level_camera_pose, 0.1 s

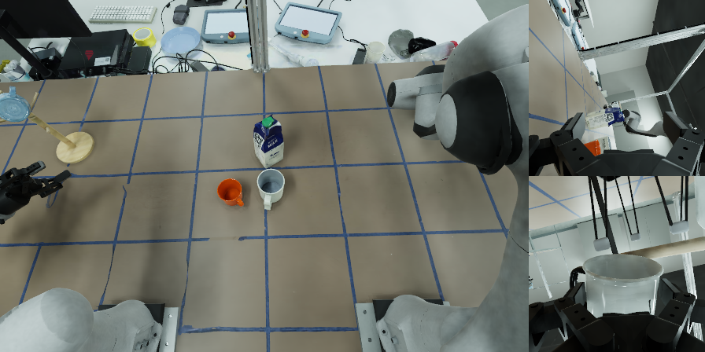R 667 583 518, 100 6 5, -4 -20 98, 82. L -592 578 289, 80 -4 60, 9 -98 -19, 85. Camera 780, -4 91 41, 100 4 0
R667646380600506505496480598082 L352644322580496560509402481085

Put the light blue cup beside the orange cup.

R665641375600504504497482598055 L330636327581497558493400505085
